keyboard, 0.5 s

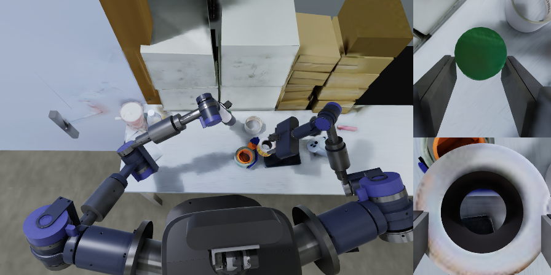R 255 1090 418, -44 89 7, 13 -1 99, 60. L 71 1055 555, 30 92 27, 68 0 -73, 32. Camera 1206, -2 92 39, 100 2 0

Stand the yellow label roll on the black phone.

R> d71 f32 s16 x18 L> d89 f3 s15 e2 x13
